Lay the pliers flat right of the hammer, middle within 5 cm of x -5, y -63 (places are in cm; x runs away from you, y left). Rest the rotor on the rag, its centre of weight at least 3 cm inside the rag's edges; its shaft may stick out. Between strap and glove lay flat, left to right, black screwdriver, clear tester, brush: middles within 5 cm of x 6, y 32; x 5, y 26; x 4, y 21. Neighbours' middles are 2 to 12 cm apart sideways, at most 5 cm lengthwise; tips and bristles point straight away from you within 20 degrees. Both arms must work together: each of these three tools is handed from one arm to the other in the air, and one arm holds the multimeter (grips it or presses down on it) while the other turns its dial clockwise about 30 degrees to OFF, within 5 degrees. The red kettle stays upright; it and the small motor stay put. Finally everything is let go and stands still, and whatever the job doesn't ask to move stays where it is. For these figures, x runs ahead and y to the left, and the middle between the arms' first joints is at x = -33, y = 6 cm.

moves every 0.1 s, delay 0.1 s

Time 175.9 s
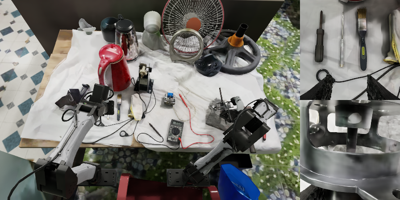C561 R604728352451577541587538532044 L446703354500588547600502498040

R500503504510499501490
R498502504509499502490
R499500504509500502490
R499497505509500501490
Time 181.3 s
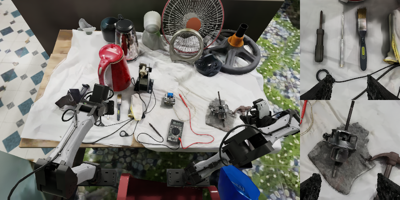C561 R620701341471569566591499541063 L446703354500588547600502498040

hold
hold
hold
hold
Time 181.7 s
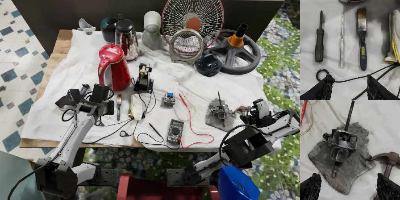C561 R620701341471569566591499541063 L446703354500588547600502498040

hold
hold
hold
hold
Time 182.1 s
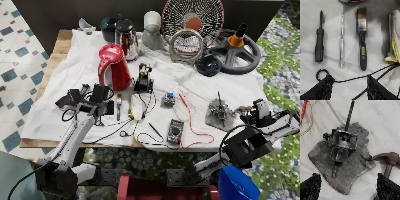C561 R620701341471569566591499541063 L446703354500588547600502498040

done
